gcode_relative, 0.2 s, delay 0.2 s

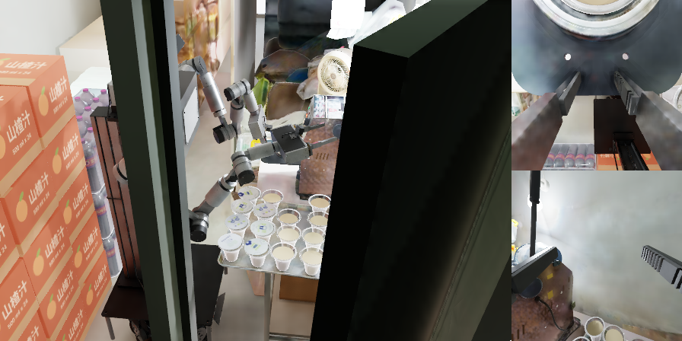R 588 -154 481, 92 37 15, 38 -93 -1, 92. L 358 218 176, 30 0 -95, 0 -100 0, 37. Camera 493 -1561 1277, -8 82 -56, 99 10 0

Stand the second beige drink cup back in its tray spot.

T1 G91 G1 X-1.7 Y0.7 Z1.4 A0.0 B-0.2 C0.0 S91.9
T2 G91 G1 X31.7 Y0.8 Z18.2 A0.0 B-1.4 C-0.1 S36.4
